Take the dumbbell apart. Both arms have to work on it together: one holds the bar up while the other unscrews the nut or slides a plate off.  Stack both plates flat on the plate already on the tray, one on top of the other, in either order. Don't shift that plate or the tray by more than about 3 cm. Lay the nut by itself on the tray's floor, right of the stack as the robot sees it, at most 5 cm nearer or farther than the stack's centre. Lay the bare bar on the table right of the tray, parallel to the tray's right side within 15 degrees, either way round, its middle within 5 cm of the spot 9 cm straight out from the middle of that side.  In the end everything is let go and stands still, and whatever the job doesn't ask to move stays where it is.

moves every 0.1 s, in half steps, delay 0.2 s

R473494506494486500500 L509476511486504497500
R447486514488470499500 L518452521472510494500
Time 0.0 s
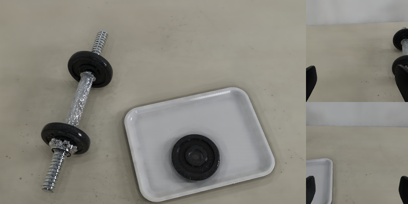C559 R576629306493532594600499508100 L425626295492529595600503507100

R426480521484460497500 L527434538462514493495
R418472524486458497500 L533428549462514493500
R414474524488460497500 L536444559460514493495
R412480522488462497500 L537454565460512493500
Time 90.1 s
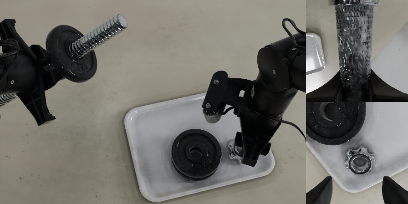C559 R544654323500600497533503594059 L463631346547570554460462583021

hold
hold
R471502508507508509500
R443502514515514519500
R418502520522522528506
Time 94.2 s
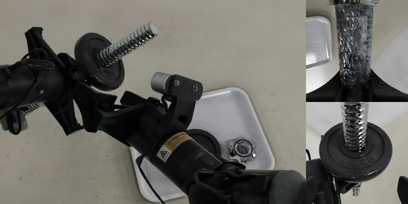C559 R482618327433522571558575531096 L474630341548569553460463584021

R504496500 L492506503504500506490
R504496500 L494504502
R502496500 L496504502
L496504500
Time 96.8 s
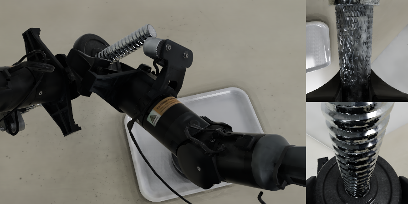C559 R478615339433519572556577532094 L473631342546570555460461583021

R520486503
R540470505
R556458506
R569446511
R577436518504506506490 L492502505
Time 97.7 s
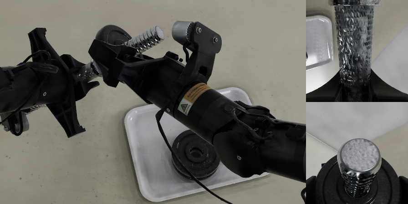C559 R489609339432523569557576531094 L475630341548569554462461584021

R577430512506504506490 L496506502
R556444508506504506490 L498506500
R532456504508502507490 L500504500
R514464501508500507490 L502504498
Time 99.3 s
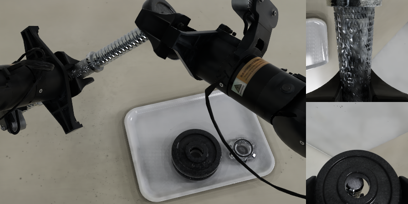C559 R504599342434522572557577529094 L473630342546569556458461582021

R498496500 L502504498
hold
hold
hold
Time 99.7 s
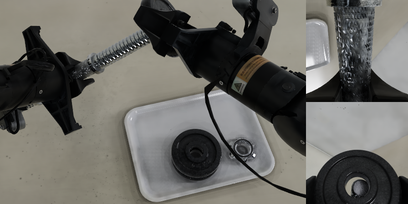C559 R503598342433520572556577530094 L473630342547569555460460583021

R526504502 L490506503505508510490
R550508504500500496490 L479510509512518523490
R550532498503498486490 L471514510516526531490
R535560489504496476490 L463516513519528538490
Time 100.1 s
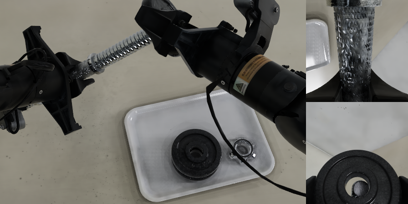C559 R505597342433520572556577531094 L473630342547569555463459583021

R517584481506492466490 L459514517519528538490
R512594477507492460490 L461512517519528540490
R512596477509490459490 L456512521519524540490
R510600475509490457490 L452514521519522542490
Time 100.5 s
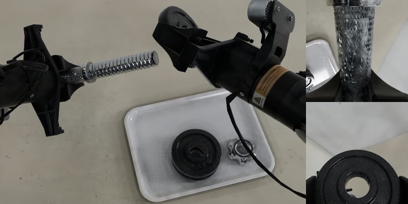C559 R510604340433524570563569536094 L468633343543572554484447583021

R512602473507490458490 L446516526519518542490
R514602471507490456490 L440514532521514544490
R520602469507488456490 L435510539525510546490
R522600468507488456490 L433504543527508546490
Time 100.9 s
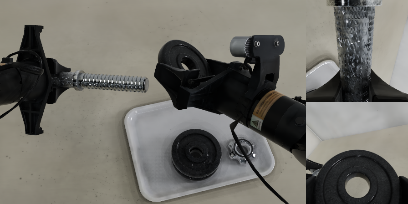C559 R511617335434534567573550546094 L462636345536576554506440580021

R527600464507488454490 L432496549531506546490
R531598462507486454490 L434490553535504545490
R533596460505486454490 L444480558539506541490
R537596459505484454490 L454472559541508539490
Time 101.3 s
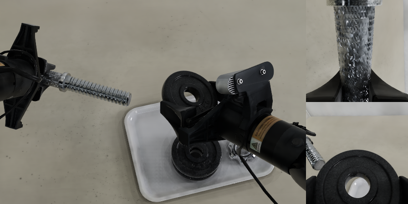C559 R514629330437544564578529556094 L453639349523577560525436573021

R537596463503486458490 L468464558543514537490
R537596465503488462490 L480458557548518536490
R528596474500492472490 L496452554548524534490
R524596480497496480490 L512448549550530528490
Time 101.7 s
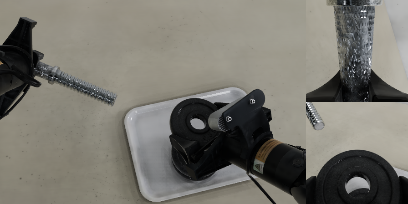C559 R518641324442553561576508565094 L447638356513571570540432561021

R519596487497500488490 L533446543549538520490
R517596489495502492490 L550444536547542515490
R517580489494502494490 L564446525543546509490
R517564489494502494490 L577448516542550507490
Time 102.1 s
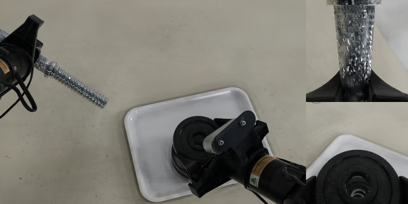C559 R520654322444557560573501568094 L447636362514560578558431543021

R517548487494502494490 L586452502536554501490
R519542487494502494490 L591458491532556500490
R521536486492502493490 L594466477526558496490
R521534486493502491490 L597472465523558494490
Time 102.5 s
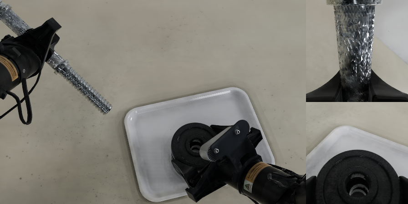C559 R519660323443556560573501568094 L456633364529551581569431519021

R521530484493502491490 L594480453515558491490
R521530482493502491490 L590486444511558491490
R521528484493502491514 L585492436505556490490
R521528484491502491507 L579496430501556488490
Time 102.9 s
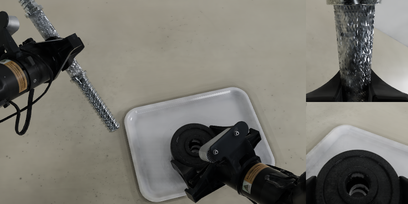C559 R519661323443555561573501568094 L467633359549547573572431495021

R519524485493502491505 L558492446501540488490
R521508484489502489500 L539486463501524488490
R519490483489502489500 L524482480503512488490
R515478487491502491500 L517480487501508488490
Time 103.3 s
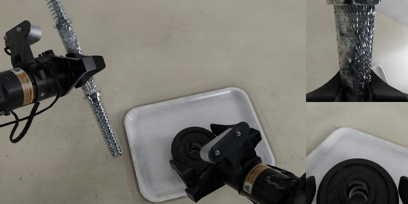C559 R519660323443554562573501568098 L477635352565547559569431479021

R511490489491500491500 L517480489503508488490
R511494491492500493500 L517478489503508488490
R509494493492500493500 L515480489503506490490
R505492492492500493500 L511486493503504492490
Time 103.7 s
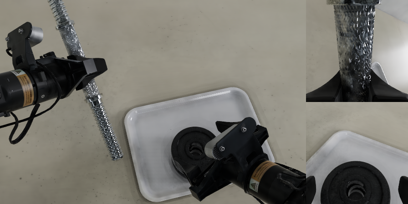C559 R521655322444556561574500567099 L477635351567547558568430478021

R505494492492500493500 L504492494
R504496494492500493500 L502494498
R504496494494500496500 L500494500
R504494496494500496500 L498494502
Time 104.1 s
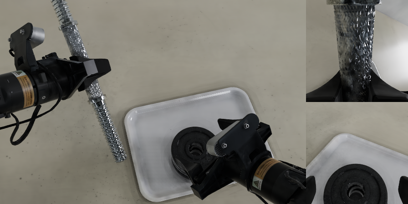C559 R521652321444556561574500567099 L479634350570544556565427476021

R504496496494500496500 L500494502
R504502496494500494500
R502508494492500493500
R502512494492500493500
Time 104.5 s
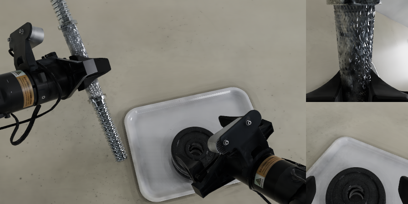C559 R521649321444556561574500567099 L479633350570543557564427476021

R504512496494500496500
R504512496494500496500
R504512494494500496500
R502510494494500496500
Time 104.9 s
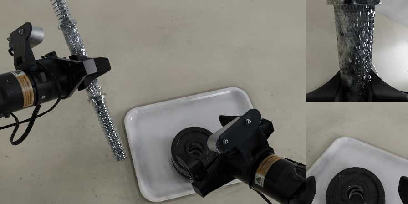C559 R521649321445557561574500567099 L479633350570543557564427476021

R502508496
hold
hold
hold
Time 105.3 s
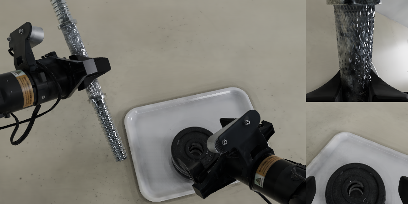C559 R522651321446559560574500567099 L479633350570543557564427476021

hold
R508500529496510496500
R516502557491520491500
R522504578483530489500
R528510584477534488500
R520508578468530494500
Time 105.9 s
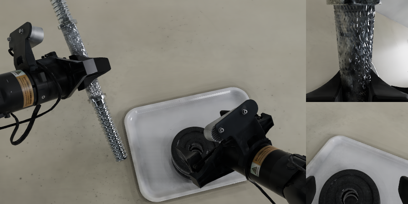C559 R522649326450561562578500563099 L479633350570543557564427476021

R511504573464526501500
R489496561464524505500
R491500535476516502500
R497508514488506497500
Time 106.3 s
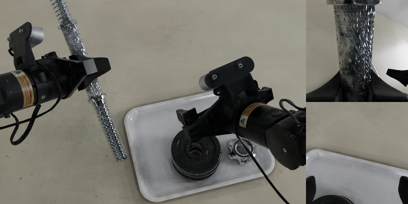C559 R523648340461571559588508548099 L479633350570543557564427476021

R506514500494502498500
R506514500
R506510500
R506510500
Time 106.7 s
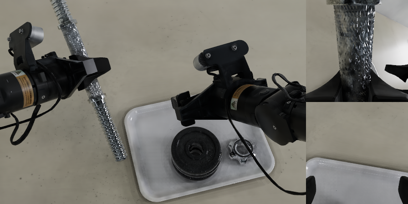C559 R522647343463574556590512543099 L479633350570543557564427476021

R506508500
R504506500
R502504500
hold
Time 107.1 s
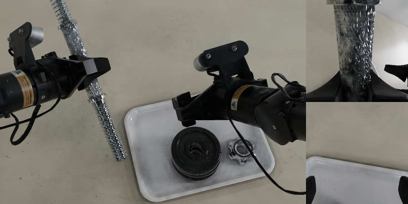C559 R522648343464575555590512543099 L479633350570543557564427476021

hold
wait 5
R516496521492508497500
R533490545486516497500
R532484555478522498500
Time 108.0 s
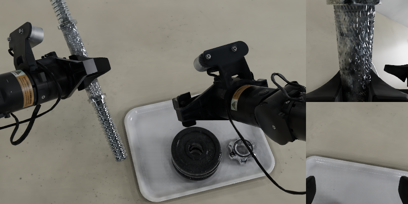C559 R523649344465576555590512542099 L479633350570543557564427476021

R522480550472522502500
R490478531469510512496
R465476517468498522500
R438472503472486528493
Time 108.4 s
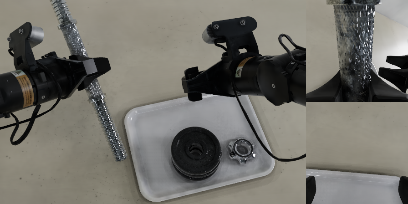C559 R527646352471582549594515531098 L479633350570543557564427476021

R422470496478478530495
R414468492484474531493
R412468492488472531495
R412464492492472531492
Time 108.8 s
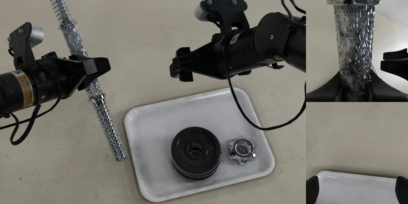C559 R519642354458584535589532532090 L479633350570543557564427476021

R414458492496472532494
R414452492498474534491
R415448490499472534494
R417442490503472536492
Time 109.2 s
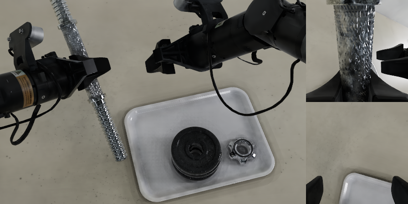C559 R506638353441577523578547542080 L479633350570543557564427476021

R417438488505472536494
R421432488507474539492
R423428490509474539494
R426424491511474541492
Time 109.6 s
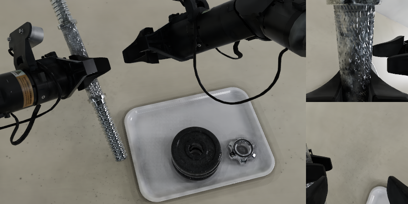C559 R494630353425565516562559551069 L479633350570543557564427476021

R430420491513474541494
R451440490510482531500
R471462490507490519500
R485478491503494510500
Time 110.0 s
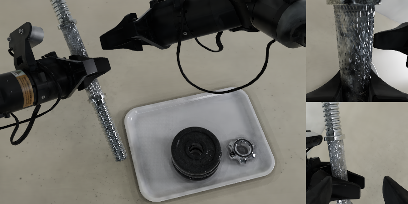C559 R484621353413548509543567561060 L479633350570543557564427476021

R489484491502496506500
R491486491502496504500
R491486491502496504500
R492488493
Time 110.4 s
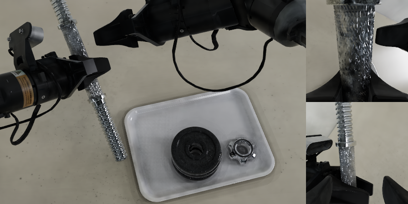C559 R482619353411544508539568562060 L479633350570543557564427476021

R494490496
R496492498
R498496498
hold
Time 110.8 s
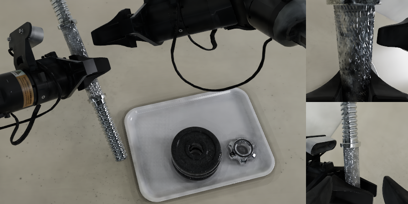C559 R481618352410543507537568563060 L479633350570543557564427476021

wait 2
R476504502504498502490
R456508503506496504490
R456510505506496504495
R457518507
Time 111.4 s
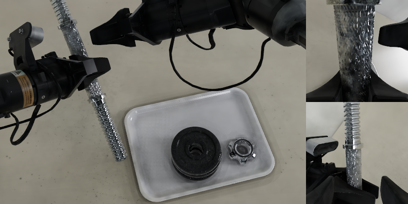C559 R479617352409542506536568564053 L479633350570543557564427476021

R463522511
R469520514
R479518512
R483516511
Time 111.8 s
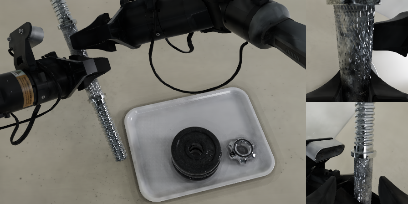C559 R472619351408540504532567567050 L479633350570543557564427476021

R485514513
R485514513
R485516511
R483516511
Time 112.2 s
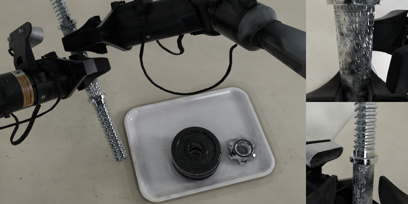C559 R468620351408540504532566568050 L479633350570543557564427476021

R483516511
R489512511
R495510510
R499508510
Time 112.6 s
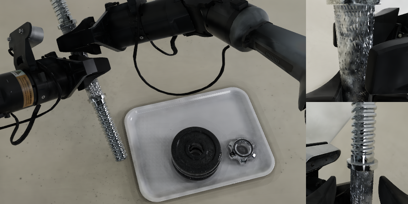C559 R466621352408540504532566567050 L479633350570543557564427476021

R501508510
R501508510500504498460
R501508508500504498460
R502506506500502498474
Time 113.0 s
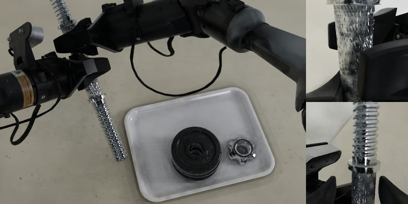C559 R465622352409540504532567567043 L479633350570543557564427476021

R500500500500500500486
R500500500500500500486
R500500500500500500486
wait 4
L500502500500500500526
L500502500500500500526
L498504500498500500519
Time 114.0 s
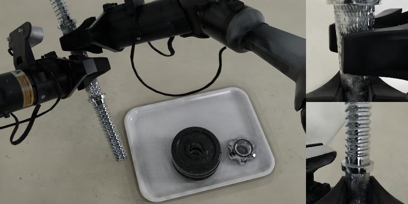C559 R465623353409541506534566567025 L479633350570543557564427476023

R498488494 L496514498
R495482488504496502490 L498514498
R495482490 L500512496
R495484490 L500512496
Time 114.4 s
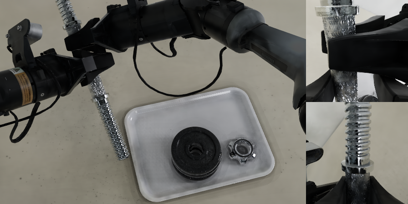C559 R467625355410542507536567565025 L479631350570542558564428474045

R495484490 L481502485496500502505
R495484492 L464492471496500502505
R516478507 L453484460496500500509
R540472527 L447482456496498500506
R566486535499502492490 L443484456496496500508
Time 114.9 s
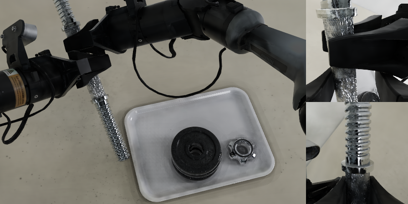C559 R466625353410542506535566566025 L477629348571542557564428473050

R583496540497508484490 L441492456494496502506
R590500533493514479490 L452522470488494505500
R588486525491518479490 L470562476481494511500
R585468520495520484490 L479578482479494512500
